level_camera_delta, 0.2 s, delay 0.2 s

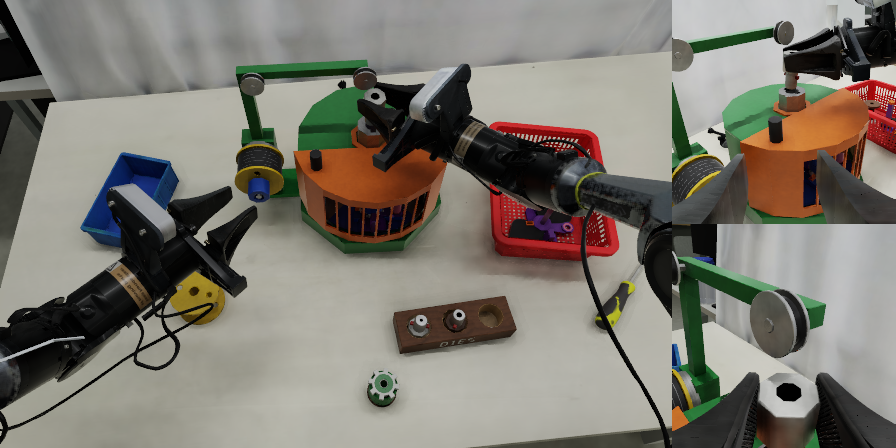R 42 489 478, -77 10 63, 64 -3 77, 28. L -127 487 311, 64 15 75, 76 -1 -65, 34. Camera 716, -2 86 51, 100 2 0

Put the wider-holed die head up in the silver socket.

R501510501498501499489 L500500500500500500501
